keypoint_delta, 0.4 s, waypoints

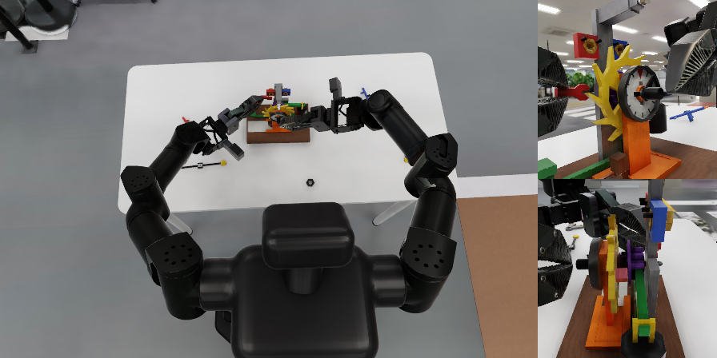R 35 1132 546, -87 49 8, 50 87 1, 0. L -39 1132 648, 76 6 65, -8 100 0, 9. Camera 1250, -1 95 30, 100 1 0

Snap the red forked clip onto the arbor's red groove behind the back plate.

R495502506501502499501502499 L500500500501491500499509500
